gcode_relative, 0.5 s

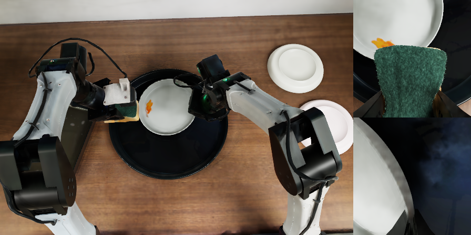R 383 -28 37, 13 34 -93, -21 -91 -36, 5. L 364 185 121, 4 -48 -88, -100 -6 -1, 45. Camera 22 37 905, 37 -1 -93, -3 -100 0

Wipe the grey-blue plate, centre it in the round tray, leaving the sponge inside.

T1 G91 G1 X-25.4 Y-8.9 Z-11.8 A-1.0 B2.4 C0.0 S1.4
T2 G91 G1 X1.1 Y-49.6 Z-16.5 A0.3 B0.2 C-5.0 S41.1
